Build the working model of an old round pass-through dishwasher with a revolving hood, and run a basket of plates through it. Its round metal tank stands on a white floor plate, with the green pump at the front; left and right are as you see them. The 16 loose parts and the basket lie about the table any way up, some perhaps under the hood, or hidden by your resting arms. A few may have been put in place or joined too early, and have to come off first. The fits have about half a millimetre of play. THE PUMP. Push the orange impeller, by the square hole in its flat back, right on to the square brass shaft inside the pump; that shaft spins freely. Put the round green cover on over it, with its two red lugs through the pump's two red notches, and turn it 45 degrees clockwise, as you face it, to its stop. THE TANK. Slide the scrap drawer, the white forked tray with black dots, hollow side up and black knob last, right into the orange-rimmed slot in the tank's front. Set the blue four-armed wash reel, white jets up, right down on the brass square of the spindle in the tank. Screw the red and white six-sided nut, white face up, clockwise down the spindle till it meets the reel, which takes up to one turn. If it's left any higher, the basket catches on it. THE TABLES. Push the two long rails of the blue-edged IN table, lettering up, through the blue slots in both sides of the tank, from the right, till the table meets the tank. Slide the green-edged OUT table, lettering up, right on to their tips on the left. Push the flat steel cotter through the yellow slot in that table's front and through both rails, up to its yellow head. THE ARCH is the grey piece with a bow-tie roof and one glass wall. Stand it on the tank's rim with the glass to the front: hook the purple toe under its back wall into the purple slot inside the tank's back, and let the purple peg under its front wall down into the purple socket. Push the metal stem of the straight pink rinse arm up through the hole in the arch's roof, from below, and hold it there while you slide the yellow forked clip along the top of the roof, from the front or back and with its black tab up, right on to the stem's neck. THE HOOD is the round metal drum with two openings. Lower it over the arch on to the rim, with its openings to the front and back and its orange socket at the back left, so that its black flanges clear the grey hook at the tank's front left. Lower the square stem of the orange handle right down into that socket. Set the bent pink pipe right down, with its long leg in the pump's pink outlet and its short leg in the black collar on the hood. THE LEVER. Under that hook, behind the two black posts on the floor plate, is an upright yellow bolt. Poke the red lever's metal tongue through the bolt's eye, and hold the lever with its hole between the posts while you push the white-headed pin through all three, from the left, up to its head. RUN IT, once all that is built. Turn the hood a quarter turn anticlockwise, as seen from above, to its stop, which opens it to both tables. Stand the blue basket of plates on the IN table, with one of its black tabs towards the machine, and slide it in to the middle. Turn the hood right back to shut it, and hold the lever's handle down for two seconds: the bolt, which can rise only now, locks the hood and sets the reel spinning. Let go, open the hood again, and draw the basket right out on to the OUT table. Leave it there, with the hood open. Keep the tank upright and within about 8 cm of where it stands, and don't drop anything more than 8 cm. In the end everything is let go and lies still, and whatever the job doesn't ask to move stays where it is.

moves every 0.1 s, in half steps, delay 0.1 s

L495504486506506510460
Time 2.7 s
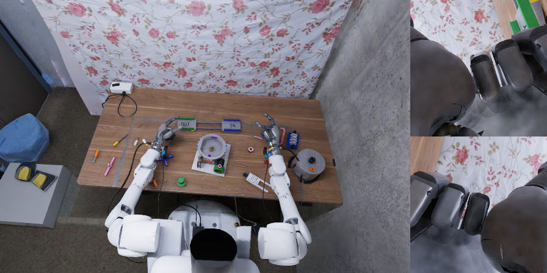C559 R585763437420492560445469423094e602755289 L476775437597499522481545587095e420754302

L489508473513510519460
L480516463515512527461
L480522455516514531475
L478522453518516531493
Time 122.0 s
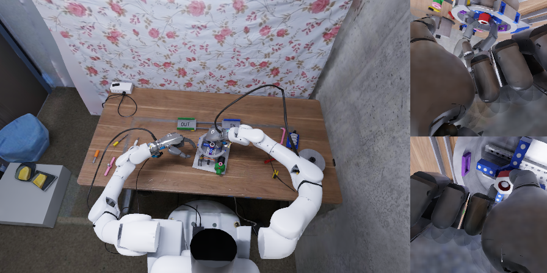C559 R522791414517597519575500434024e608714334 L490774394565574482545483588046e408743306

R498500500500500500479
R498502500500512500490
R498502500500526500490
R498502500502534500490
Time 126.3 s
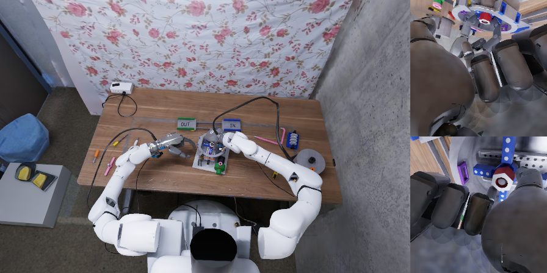C559 R520792414521597514556500417038e609720331 L490774394565574482545483588046e408743306

R508498508500464500500
R506498508500464500500
R504498508500464498500
R504496508502464498500
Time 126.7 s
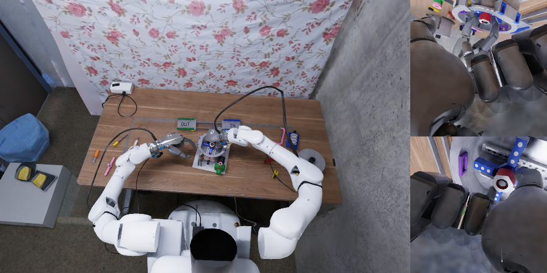C559 R521792414517597519576500435038e608714335 L490774394565574482545483588046e408743306

R504498508502464498500
R504498506500464498500
R504498506500464500500
R506498508500464500500
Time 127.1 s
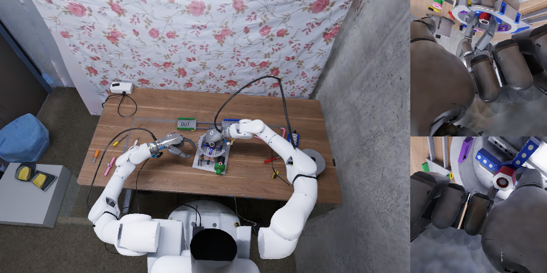C559 R520791414511596524591500459038e600709341 L490774394565574482545483588046e408743306

R506498508498464498500
R506498508500466498500
R506498508500470498500
R506498506498472498500
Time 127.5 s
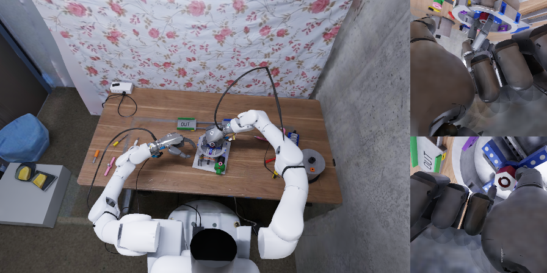C559 R520791414503596526599501486038e587704349 L490774394565574482545483588046e408743306

R506498506500486498500
R510498506
R508500504500502498460
R496498500500500500460
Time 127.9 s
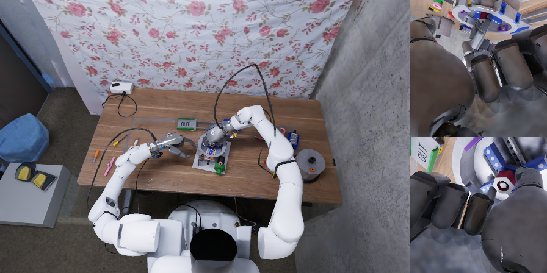C559 R522791415502596526600499494031e579701351 L490774394565574482545483588046e408743306

R496500500500500500480
R496500500500500500480
R498500500500500502480
R498500500500512502490
R498502500500524500490
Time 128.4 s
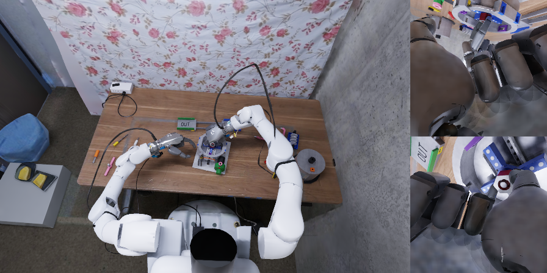C559 R522791415503597526600499492023e581702351 L490774394565574482545483588046e408743306

R496502500502530500490
R496502500502534502490
R496502500502536502490
R496502500502536502490
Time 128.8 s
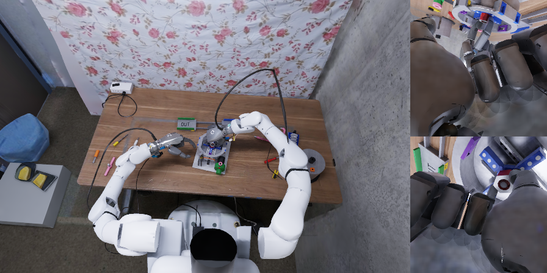C559 R522791415509597524595499470023e594707345 L490774394565574482545483588046e408743306

R496502500502538500490
R498502500502538500490
R498502498502536502490
R498502498500538502490
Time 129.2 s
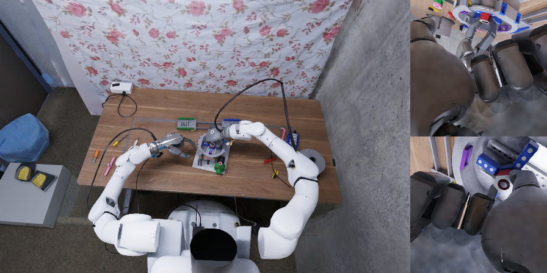C559 R521791415515596522584499445023e604713337 L490774394565574482545483588046e408743306

R498502498500538500490
R498502498500538500490
R498502498500538502490
R498502498502536502490
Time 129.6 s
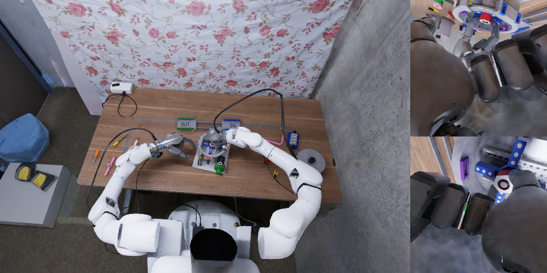C559 R521792415521596516565499424023e608718332 L490774394565574482545483588046e408743306

R498502498502536502490
R498502498500538502490
R498502498500538500490
R498502498500538500490
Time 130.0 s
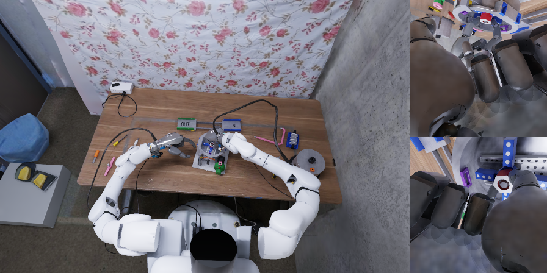C559 R521792415524596511543500410023e607724329 L490774394565574482545483588046e408743306

R498504498500530502490
R496504496498522502490
R498504496498518500490
R498504496500516500490
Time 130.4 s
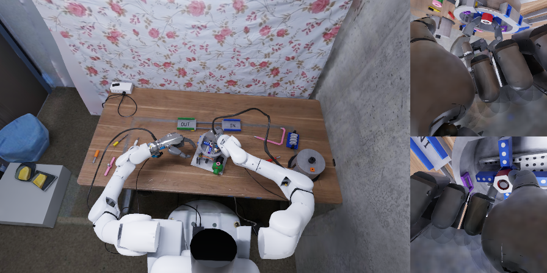C559 R521792415526596506524500403022e603728330 L490774394565574482545483588046e408743306

R500504496500516500490
R500504496498516502490
R500504498498516502490
R500504498498516500490
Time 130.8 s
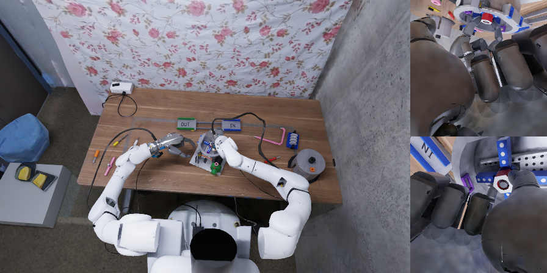C559 R521792415526597504513501401022e600731330 L490774394565574482545483588046e408743306

R500504498498510500490
R500504498
R502504498
R502504498
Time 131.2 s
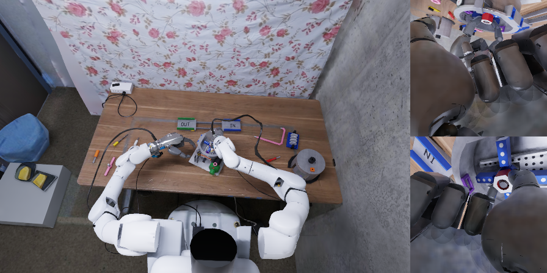C559 R521792415526597502507500400022e598732331 L490774394565574482545483588046e408743306

R502504498
R502504498
R500504498
R500504498
hold
R502504498
R502504498
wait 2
R500504498500500500524
R500502498500500500524
R502504498500500500515
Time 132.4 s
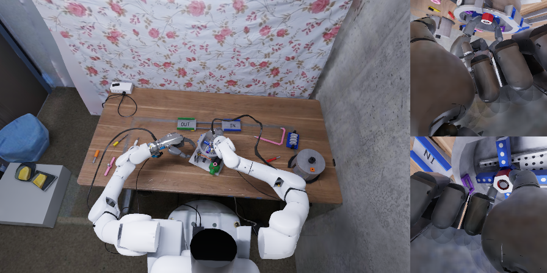C559 R521792415526597502507500400031e598732331 L490774394565574482545483588046e408743306

hold
hold
R498496502
R498496502
R494474502 L499508520500496510540
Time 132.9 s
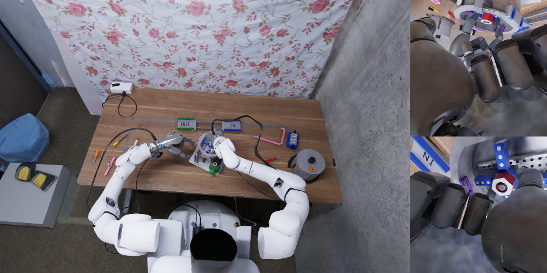C559 R521793414526597501507500400040e598732331 L490774394565574482545483588046e408743306

R488452503 L498514538501492520540
R503446530500502506540 L497510554503488526523
R523456555500504510540 L495510562505486528509
R530472549502504506528 L498504542505490518500
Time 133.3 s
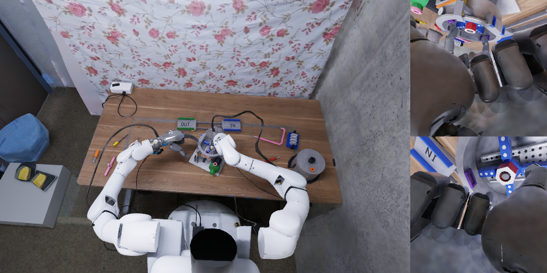C559 R521787416523597499506498400070e598729332 L489779402554583486541489591089e407742308

R532484549500504506514 L500502534503492514500
R533494555496504510506 L498510538501490518500
R547492570499508512500 L498508544503490522500
R532490547500506508500 L503500526503496512500
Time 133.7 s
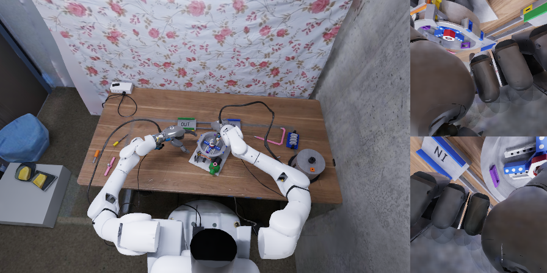C559 R527785426517599496503496400091e600727333 L488782410542590491535493594091e407741310

R530494545500504508500 L505500528503496512500
R531498555498504510500 L500510538501492518500
R545496570499508512500 L502508544503490520500
R526492545500504508500 L505500528503494512500
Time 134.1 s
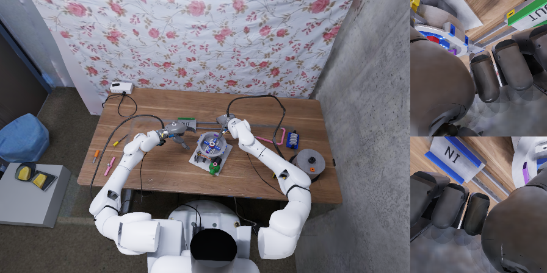C559 R533786434511599494500494400091e600726333 L487784416533594493531496595091e408740313

R530506539502502506500 L505502526503494512500
R530522543504500508500 L500510538503492518500
R546530550504504508500 L502510544503490520500
R542538542506504506500 L503512556503488524500
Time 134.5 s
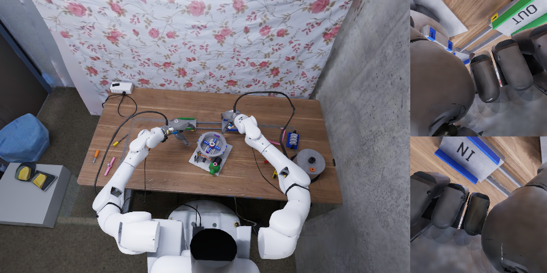C559 R541789445504600496498496400091e599725335 L486786424520598497525498597091e411740317

R540544536508502506500 L503516564501486530500
R521530519 L505514568502486532500
R508510506 L505512566503486528500
R492494502 L508506540503492516500
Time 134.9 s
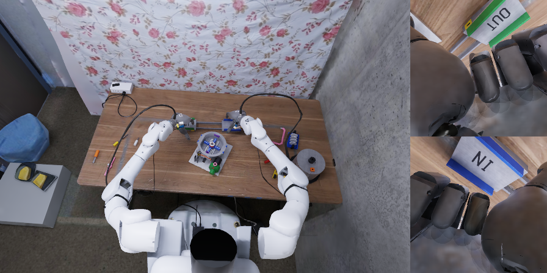C559 R548796450501600499496499400091e598726335 L485791437498600499514501599091e419739326

R492492502 L506508532501494514500
R494492502 L498512536501492518500
R494494502 L502508536501492516500
R494494502 L505506530501494512500
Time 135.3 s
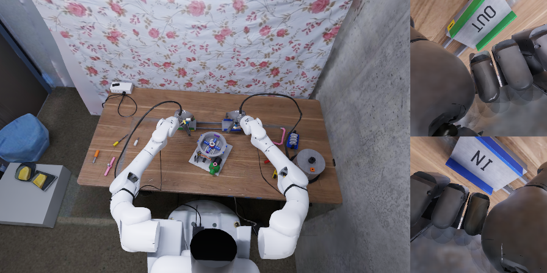C559 R547796450501600499497499400091e598726335 L485793444486599500508501600091e425738332

R494494502 L505502518500496508500
R494494502 L503502514500498506500
R494494502 L501502516502498506500
R496494502 L499502516502496508500
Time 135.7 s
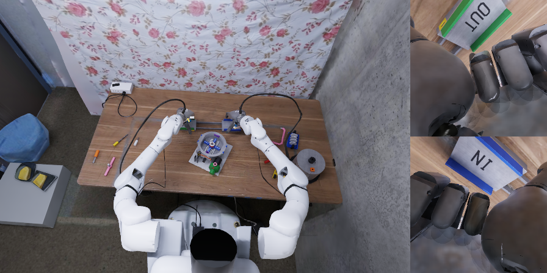C559 R547796450501600499497499400091e598726335 L485794448480598500505502600091e430736336

R498496502 L501502516500496508500
L503502514500496506500
L501502516500496506500
L500502510
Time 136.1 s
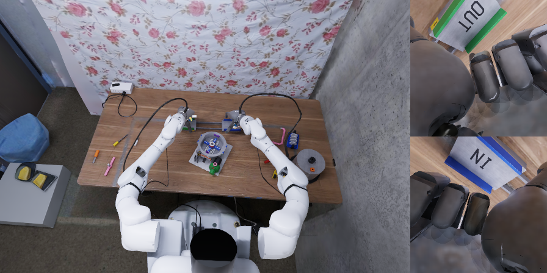C559 R547795450500600500497500400091e598726335 L485795451475597499502501600091e433736338

L502498506
L500498504
hold
hold
